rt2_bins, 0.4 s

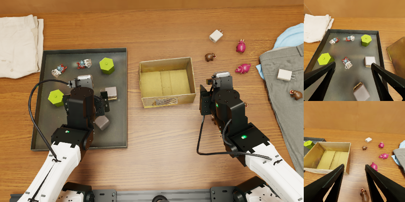R 326 -153 161, 85 10 -52, 12 -99 0, 49. L 328 235 124, 77 12 -63, 11 -99 -7, 85. Camera 17 29 898, 34 0 -94, -2 -100 -1

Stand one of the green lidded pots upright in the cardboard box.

0 150 145 114 120 164 124 144 156 120 122 120 161 137 24
